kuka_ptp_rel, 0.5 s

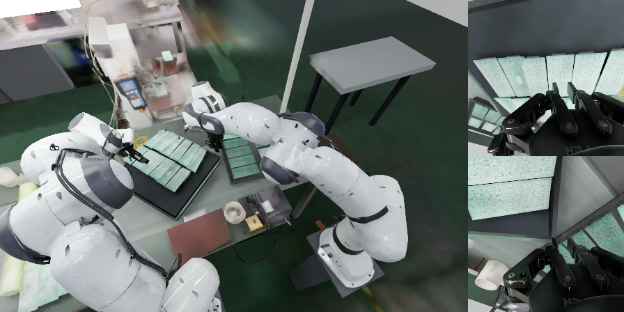R joints 48 56 -35 -68 30 98 149, 607 -5 92, -28 -8 -96, 63 -77 -12, 25. L joints 31 30 -23 -106 -13 132 76, 644 347 130, 6 -35 -94, 86 49 -12, 23. Camera -52 179 956, 55 -22 -81, -38 -93 0

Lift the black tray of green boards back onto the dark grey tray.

R: PTP_REL {A1 -0.85, A2 2.31, A3 0.39, A4 4.83, A5 -0.02, A6 -3.21, A7 3.18}
R: GRIP(25.2)
L: PTP_REL {A1 1.97, A2 6.06, A3 2.74, A4 8.99, A5 1.07, A6 -3.79, A7 1.64}
L: GRIP(22.8)
